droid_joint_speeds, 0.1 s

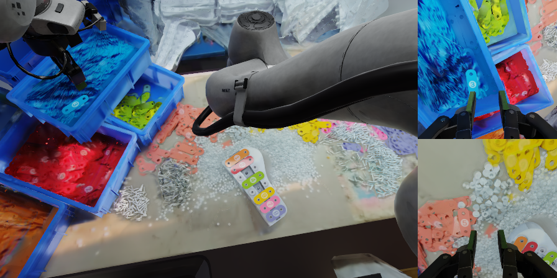R joints 20 19 -4 -122 3 141 56, 554 -149 102, 0 2 -100, -66 -75 -1, 35. L joints -3 11 -3 -105 1 116 52, 610 247 279, 1 2 -100, -84 -54 -2, 36. Camera 154 -2 790, 44 -7 -90, -16 -99 0

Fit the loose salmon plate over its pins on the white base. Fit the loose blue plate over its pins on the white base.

[0.09, 0.16, 0.03, 0.12, 0.00, 0.04, 0.13, 0.61, 0.10, 0.18, 0.08, 0.06, 0.01, 0.09, 0.13, 0.61]
